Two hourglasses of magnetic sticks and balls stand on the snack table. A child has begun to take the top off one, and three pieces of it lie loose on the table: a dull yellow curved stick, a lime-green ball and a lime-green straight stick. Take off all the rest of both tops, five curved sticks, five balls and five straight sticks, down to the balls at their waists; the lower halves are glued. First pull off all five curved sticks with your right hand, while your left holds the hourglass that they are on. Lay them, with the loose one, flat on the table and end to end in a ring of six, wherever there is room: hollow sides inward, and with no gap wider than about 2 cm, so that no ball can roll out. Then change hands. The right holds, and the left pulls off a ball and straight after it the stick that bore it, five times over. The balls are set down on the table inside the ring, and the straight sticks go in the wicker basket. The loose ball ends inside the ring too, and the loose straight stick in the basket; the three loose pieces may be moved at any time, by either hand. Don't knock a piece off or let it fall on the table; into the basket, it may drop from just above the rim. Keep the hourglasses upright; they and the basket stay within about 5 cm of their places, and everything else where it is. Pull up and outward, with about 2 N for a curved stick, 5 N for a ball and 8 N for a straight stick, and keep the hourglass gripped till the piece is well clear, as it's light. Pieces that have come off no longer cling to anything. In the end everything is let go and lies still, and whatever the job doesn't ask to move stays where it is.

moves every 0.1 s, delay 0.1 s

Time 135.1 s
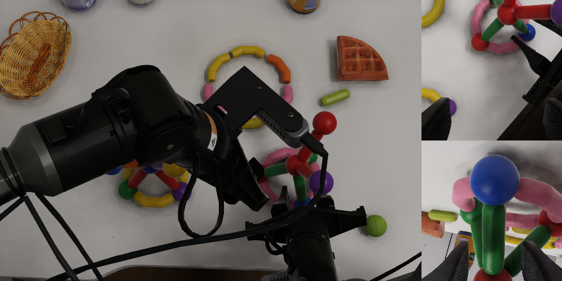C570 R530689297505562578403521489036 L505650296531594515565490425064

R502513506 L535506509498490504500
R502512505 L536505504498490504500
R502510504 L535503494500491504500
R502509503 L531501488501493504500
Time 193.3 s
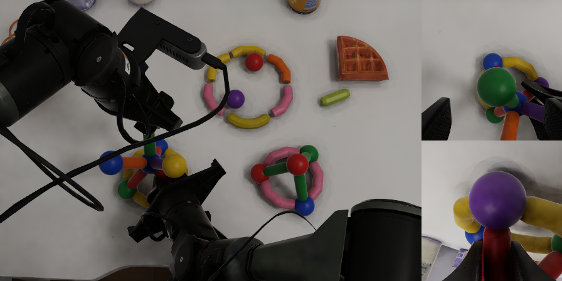C570 R478694303470567568423525442017 L473657317512598516581500442063

hold
hold
L501508501
L502515502
L503522503
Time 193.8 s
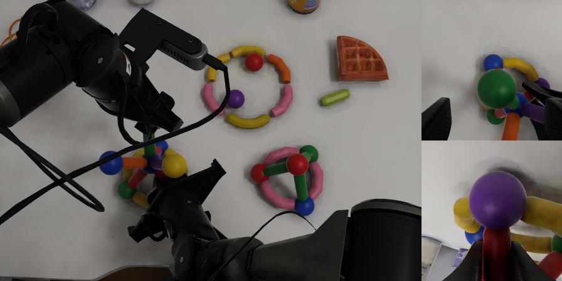C570 R478694303470567568423525442017 L473658317512598517581500442063

L503524504
L503519504
L502513503
L501507502
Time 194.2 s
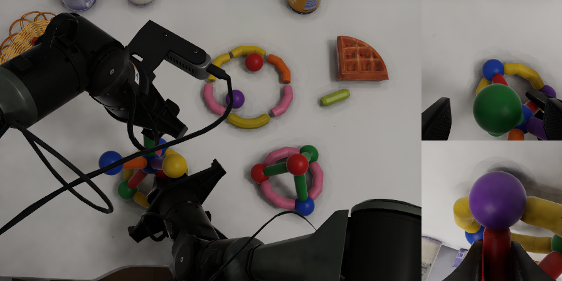C570 R478694303470567568423525442017 L474665318511598516581500441063

L500504501
L500503500
L500502500
L499502500
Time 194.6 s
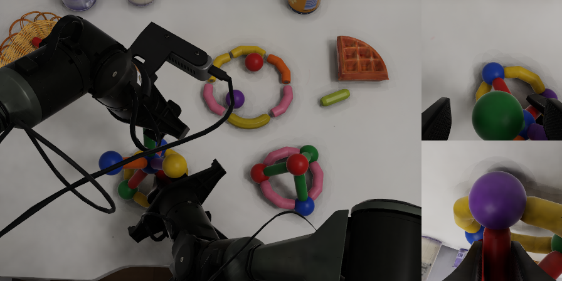C570 R478694303470567568423525442017 L474667318512598517581500441063

hold
L499501499500499500460
L499501499500499500460
L500500500500500500472
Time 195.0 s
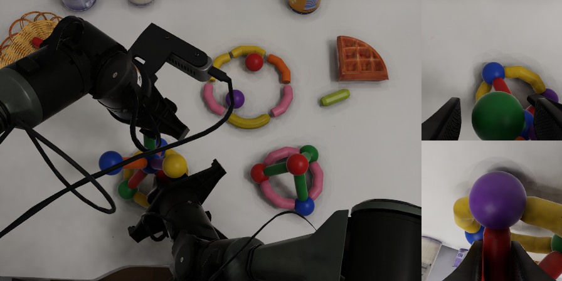C570 R478694303470567568423525442017 L474667318512598517581500441041

L500499500500500500489
L500499500500500500489
L500500500500500500489
L500498501
L500496502
L500495503
L500494504
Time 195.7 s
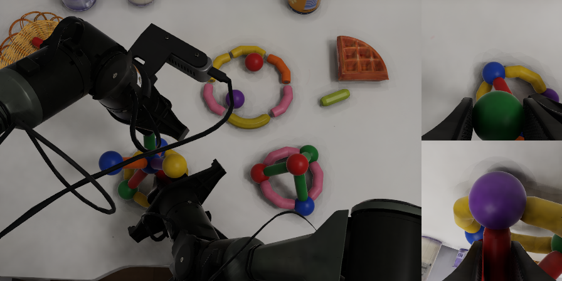C570 R478694303470567568423525442017 L474667318511598517581501441033

L500489507
L500485510
L501475514
L501465518503500498490
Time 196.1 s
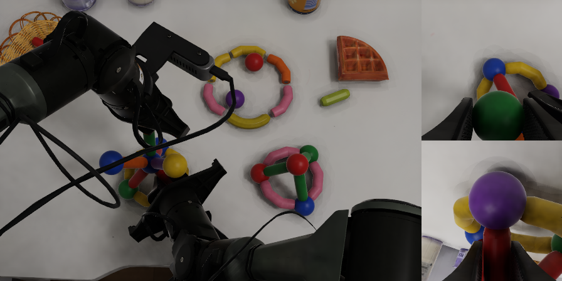C570 R478694304471567568423525442017 L474667319510599514581501441033

L500469516503499498490
L498483507
L497493500
L497496499
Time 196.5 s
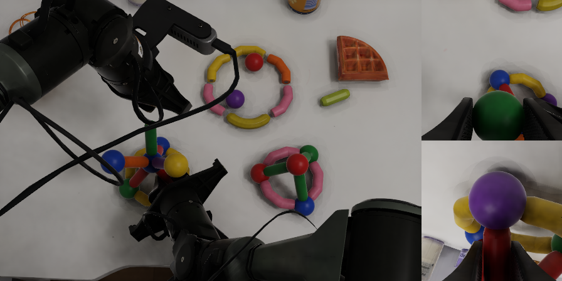C570 R478694304471567568422525442017 L475659323511598517581501441033

L498496500
L498496500
L499497500
L500497500
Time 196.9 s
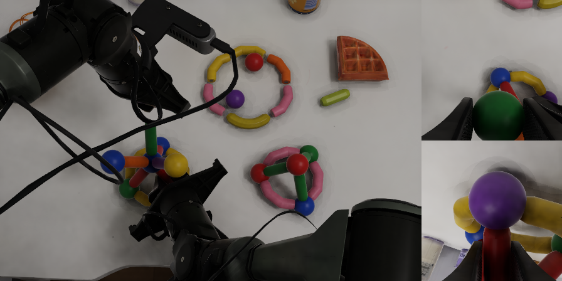C570 R478694304471567568422525442017 L474659323511598517581501441033

L500498500
hold
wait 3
L507502503500505498490
L513506506500509496490
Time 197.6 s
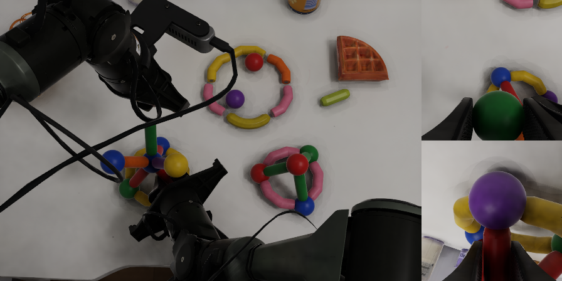C570 R478694304471567568422525442017 L474659323511598517581501441033

L523512511500515494490
L530518515500519493490
L533522517500522493490
L534524517501523492490
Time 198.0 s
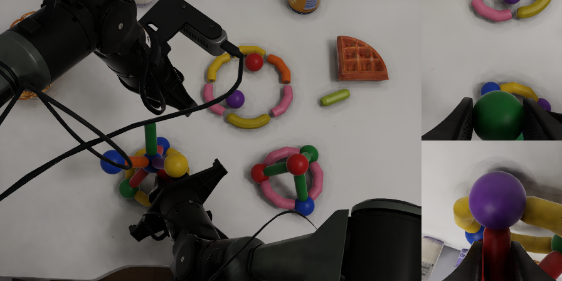C570 R478694304471567568422525442017 L481661326520597513570495429033

L534525517501523491490
L533525516502523491490
L533526516502523491490
L533526516502523491490
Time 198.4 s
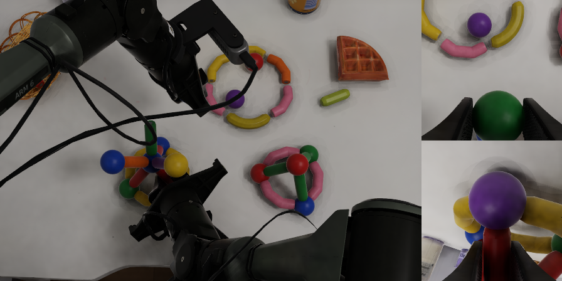C570 R478694304471567568422525442017 L491668330532595506548489413033

L533526516502522491490
L533526515502522491490
L533526514501522490490
L533527513501522490490
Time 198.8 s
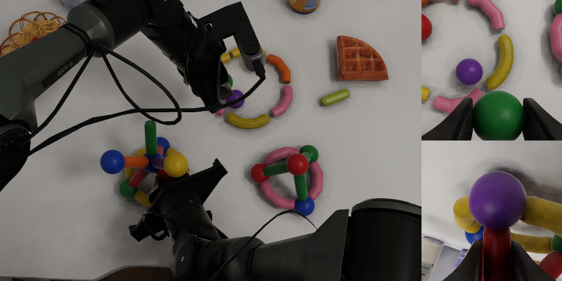C570 R478694304471567568422525442017 L502676335543590499523488404033

L532529510501522490490
L531530508501522490490
L526533506500519492490
L519533503500514494490
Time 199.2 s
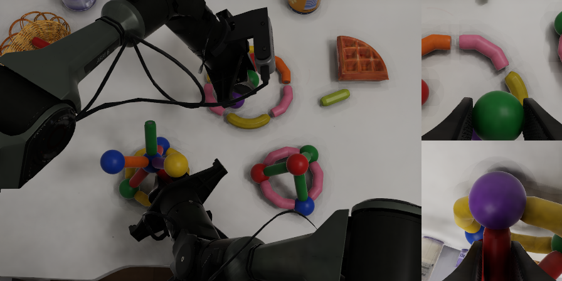C570 R478694304471567568422525442017 L513684340552585490498489401033

L512530501499510496490
L507526499499505498490
L503522498498503499490
L501520498
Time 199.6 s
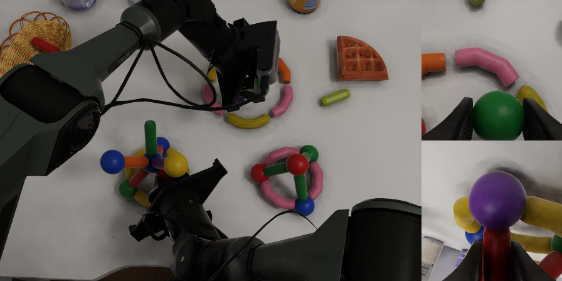C570 R478694304471567568422525442017 L517692340554583484487490401033

L501518499
L501516500
L501515501
L501515501
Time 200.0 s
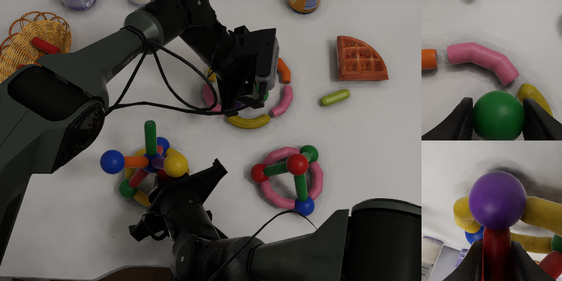C570 R478694304471567568422525442017 L517696340554582482486489402033

L501515501
L500513501
L500511500
L500508500
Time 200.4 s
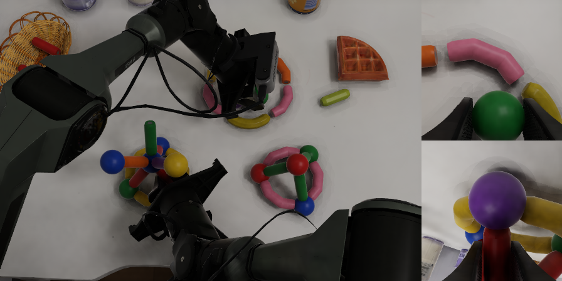C570 R478694304471567568422525442017 L517699340554582483486489402033

L500508500
L500508499
L500508499
L500506499
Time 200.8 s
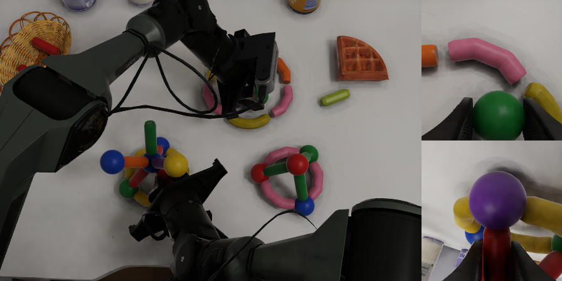C570 R478694304471567568422525442017 L517699340554582483486489402033

L500504499
L499502499
hold
hold
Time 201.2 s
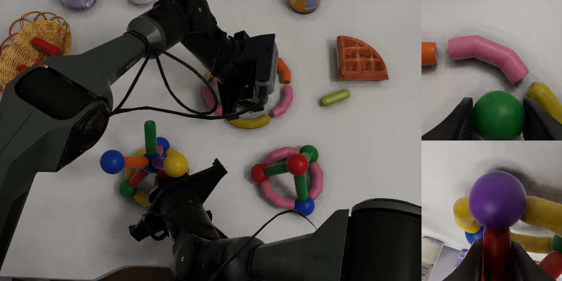C570 R478694304471567568422525442017 L517700340554582483486488402033

hold
hold
hold
L500500500500500500514
L500500500500500500507
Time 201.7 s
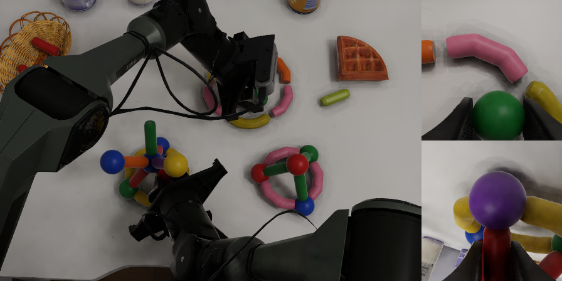C570 R478694304471567568422525442017 L517701340554582483486488402034

hold
hold
hold
hold
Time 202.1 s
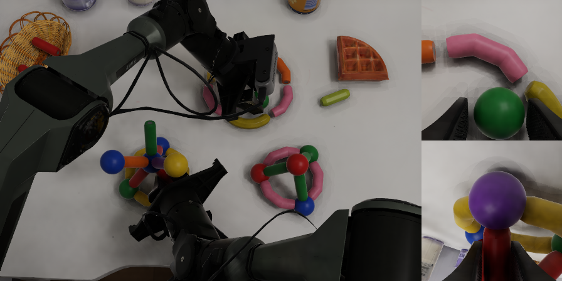C570 R478694304471567568422525442017 L517701340554582483486488402040

hold
L500491500
L500483500
L497471498499498500500
L494460497499497501500
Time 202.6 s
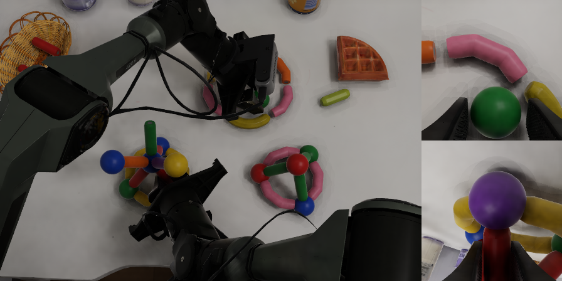C570 R478694304471567568422525442017 L517700340554582483487488402040

L485455495496494503506
L478458493494492505506
L471463490492489507500
L468467488491488507500
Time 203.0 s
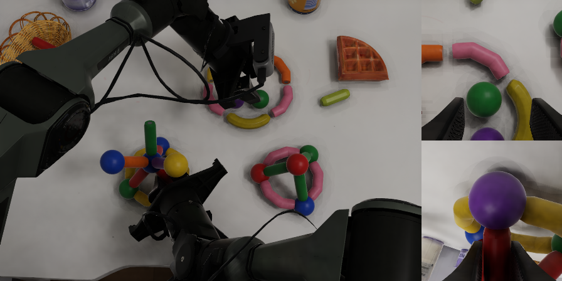C570 R478694304471567568422525442017 L513687339554583484495484401045

L467470486490486507500
L466471485490485507500
L466472484491485508500
L465473483491484508500
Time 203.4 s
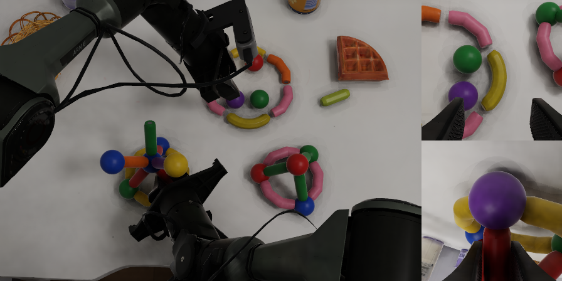C570 R478694304471567568422525442017 L503677336550585484512475404045

L465474481491484508500
L465476480491483507500
L465477479492483507500
L465478478492483507500
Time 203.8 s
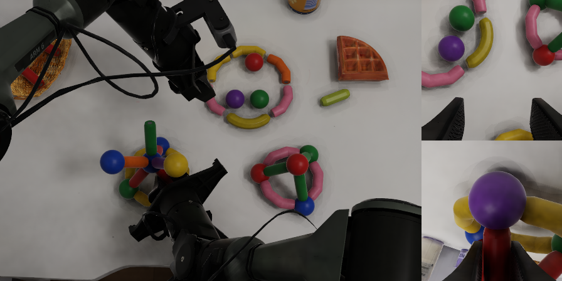C570 R478694304471567568422525442017 L492669331547587485532468411045

L465480477492482507500
L464482475492482507500
L465485474492480507500
L465488472492480507500
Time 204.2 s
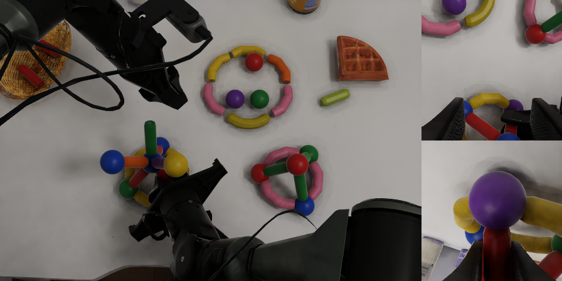C570 R478694304471567568422525442017 L482663324544589487552464423045

L469495472493480507500
L473502473494480506500
L485513481496485505500
L496519490499490503500
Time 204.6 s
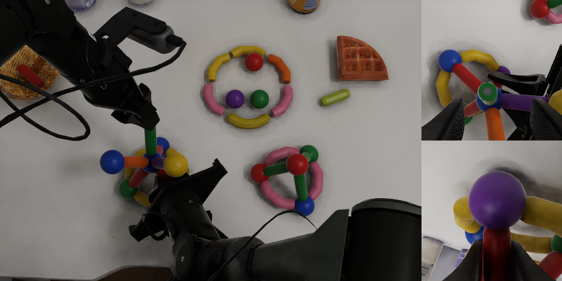C570 R478694304471567568422525442017 L472662315540591488569461439045

L501518497500495502500
L504515499
L507513500
L508513499
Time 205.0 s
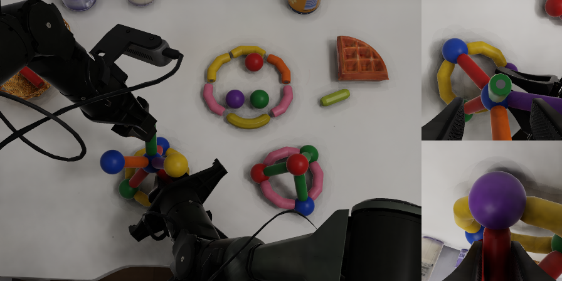C570 R478694304471567568422525442017 L471668313539592490574463444045

L507513499
L506511499
L506510499
L506509498
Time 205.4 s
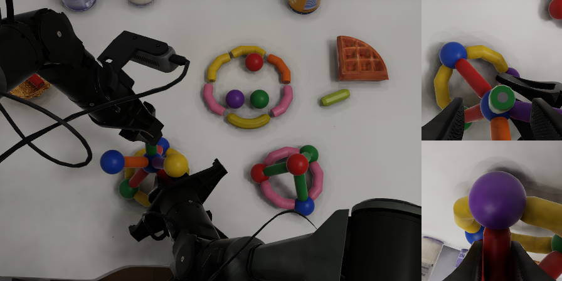C570 R478694304471567568422525442017 L473671313539592490575463445045

L506510498
L505508498
L504506499
L503504499
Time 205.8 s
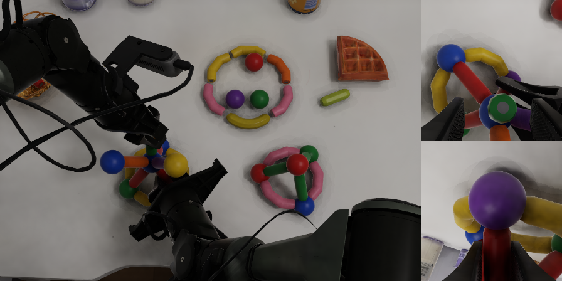C570 R478694304471567568422525442017 L474673313539592490575463445045

L502503499
L502502499
L502502499
L502502499
hold
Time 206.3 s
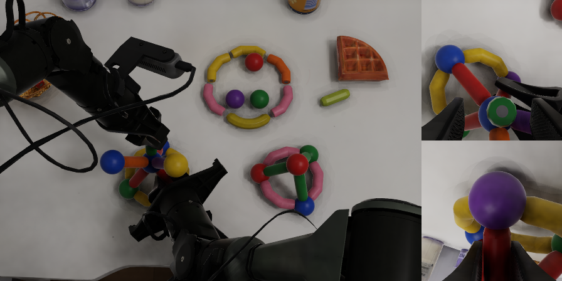C570 R478694304471567568422525442017 L474674313539592490575463445045

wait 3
L501501501
L502501502
L502501502
L501500502
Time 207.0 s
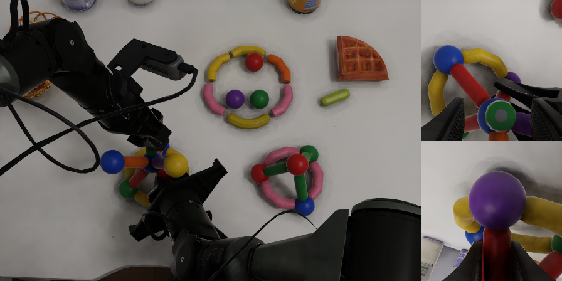C570 R478694304471567568422525442017 L475675312538592489574463445045

L501499502501500499462
L501498502501500499462
L501498502501500500477
L500499501501499500492
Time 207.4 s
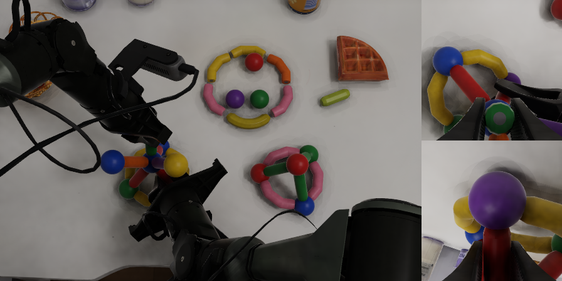C570 R478694304471567568422525442017 L475675312538592490574463444017

L500499501501499500492
L500499501501499500492
L500497502
L500496503
L500495504
L500493505
L500489508
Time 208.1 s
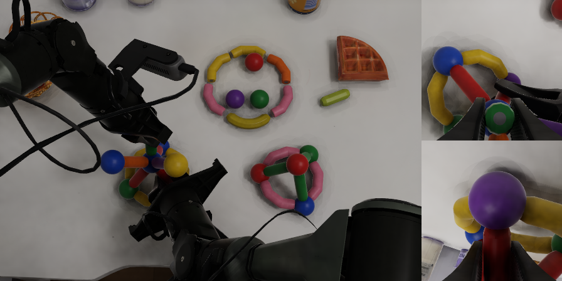C570 R478694304471567568422525442017 L475675312538592490574463445016

L500484511
L501474516
L501465519
R502504499 L502468516503499498490
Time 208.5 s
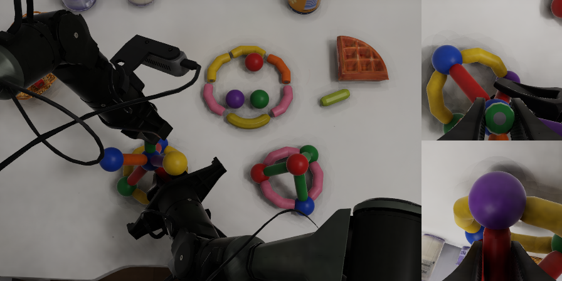C570 R478693304471567568422524443017 L475673314537592488574463444016

R501503499 L501478510
L497492499
L496496497
L497496498
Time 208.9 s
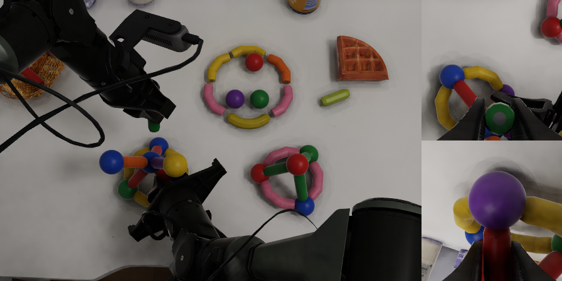C570 R478694304470567568422524442017 L477667318539592492574463443016

L497497498
L497497498
L498497499
L499498500
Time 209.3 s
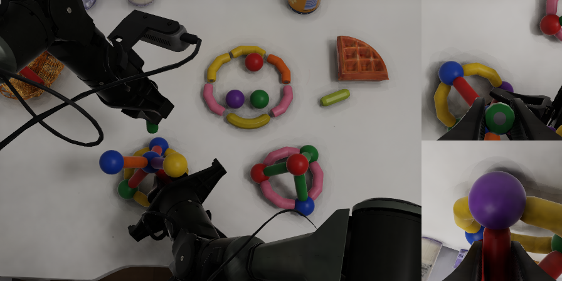C570 R478694304470567568422524442017 L476666318539592491574463444016

hold
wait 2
L493503504501503503490
L486505508502506506490
L476508514503511510490
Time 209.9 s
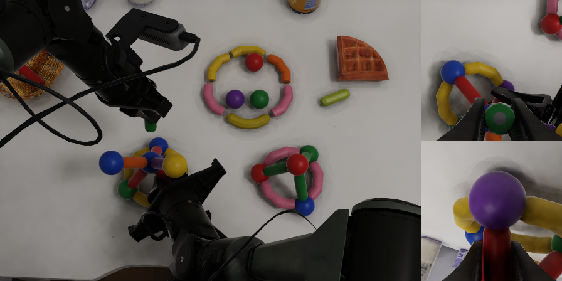C570 R478694304470567568423525442017 L475665319538592491574464443016

L469513517503515512490
L464516518503516514490
L463517518503517515490
L463516518503517515490
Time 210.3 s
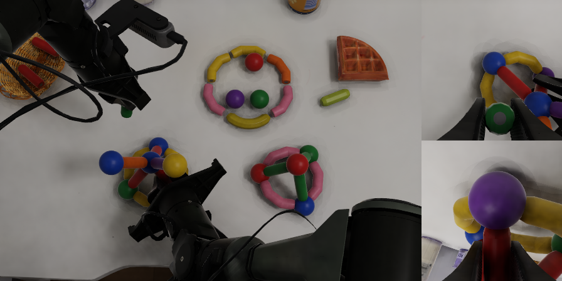C570 R478694304470567568423525442017 L465667325525597492569477431016

L462515518503517515490
L462515519502517515490
L462515519502517515490
L463515519501517515490
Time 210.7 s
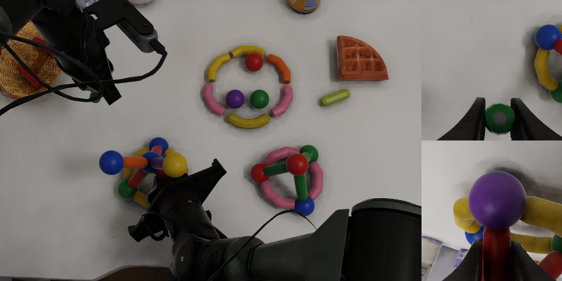C570 R478694304470567568422525442017 L454671332508600495558491419016

L463514519501517515490
L463514520501517516490
L462514520501517516490
L463514520501518516490
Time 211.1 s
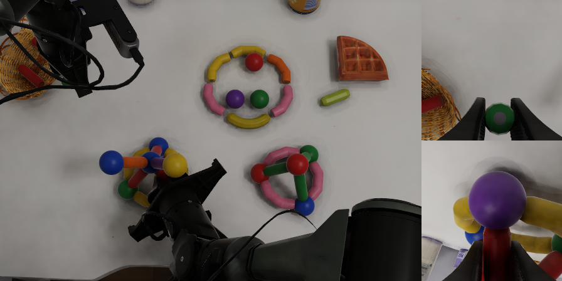C570 R478694304470567568422525442017 L442673339492600499544502410016

L463513521501518517490
L465513524502518517490
L466513525502518517490
L468514525502519516490
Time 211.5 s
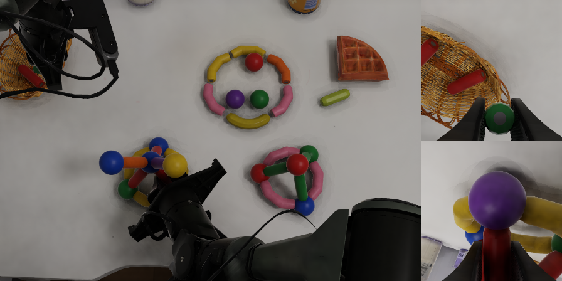C570 R478694304470567568422525442017 L430676345474597503525510404016

L469515525501519516490
L474520523501517515490
L479523520500514513490
L484523516500512510490
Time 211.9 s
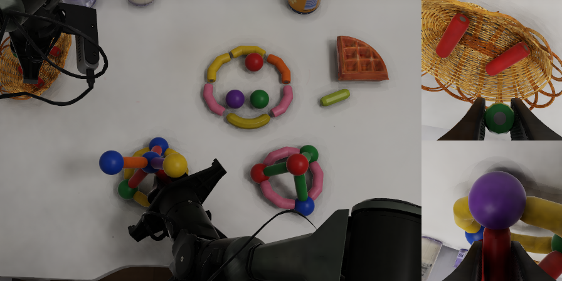C570 R478694304470567568422525442017 L420679353460591512505515401016

L490524509499508506490
L495523503499505503490
L499522501499503501490
L500520499
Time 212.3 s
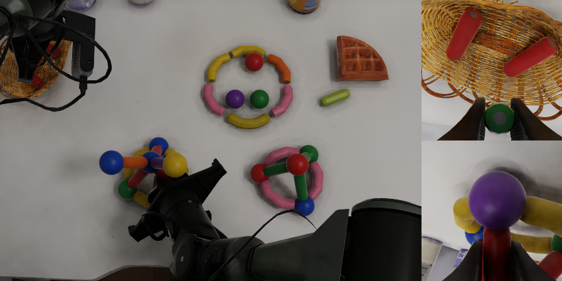C570 R478694304470567568422525442017 L417684356455588516497516401016

L500519499
L500518499
L500518499
L500518499498501501490
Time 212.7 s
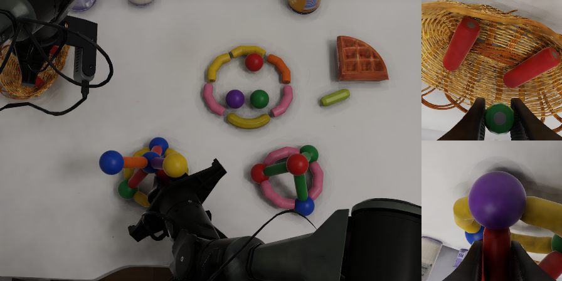C570 R478694304470567568422525442017 L417687356455588516496516401016

L500515498
L500512498
L500510498
L500509498
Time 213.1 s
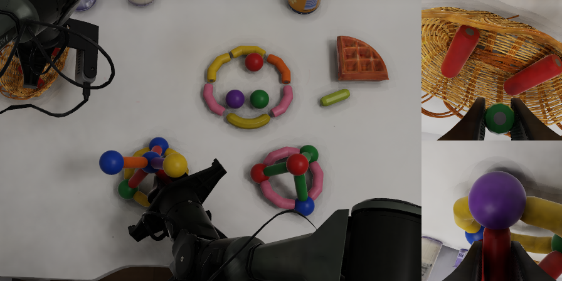C570 R478694304470567568422525442017 L417689357455588516496516401016

L501509498
L501509498
L501508498
L500505499
L500502500
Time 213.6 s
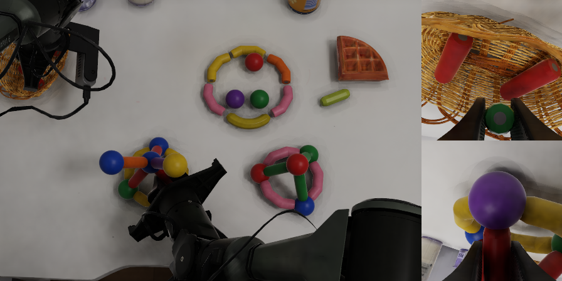C570 R478694304470567568422525442017 L417691356455588515495515401016

hold
hold
hold
L500500500500501500516
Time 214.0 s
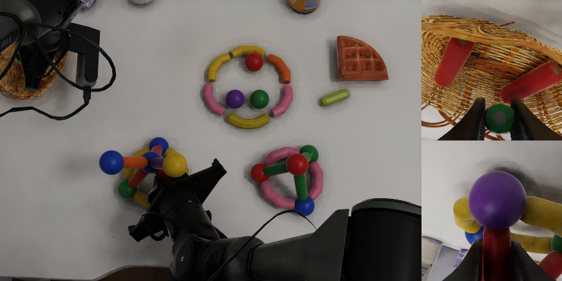C570 R478694304470567568422525442017 L417692356455588516495515401016

L500500500500501500516
L500500500500500500512
hold
hold
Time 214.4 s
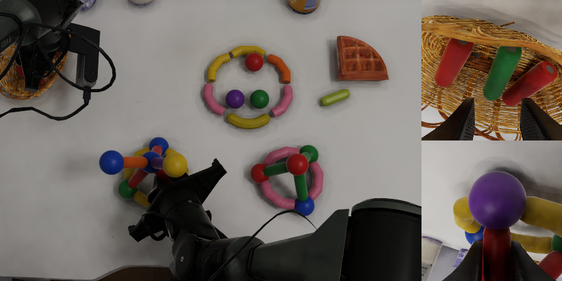C570 R478694304470567568422525442017 L417692356455588516495515401031

hold
L500492499
L500483499
L503474495500499499500
L506464492501497498500
L513463485502493494533
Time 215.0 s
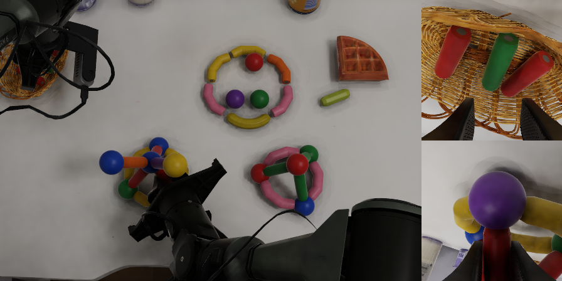C570 R478694304470567568422525442017 L417688355455588515495515401031

L519465479502490492533
L525470474502488490519
L527474469502487489500
L527476467502486488500
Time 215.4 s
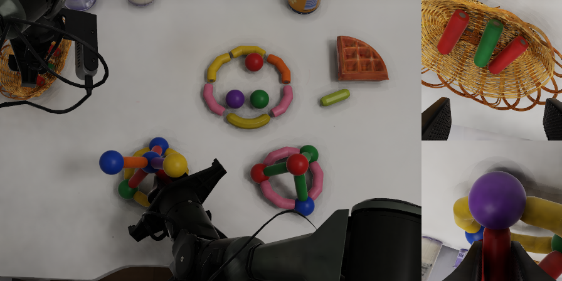C570 R478694304470567568422525442017 L422678350460591514505517402063

L526477467502486488500
L526476467503486488500
L526476467503486488500
L527476468503486487500
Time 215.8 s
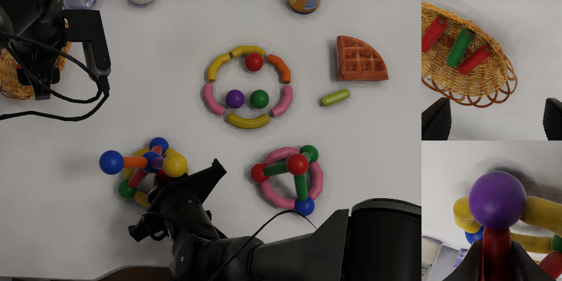C570 R478694304470567568422525442017 L429671340469594512521519404063

L527476468503486487500
L527477468503486487500
L527477467503486487500
L527478467503486487500
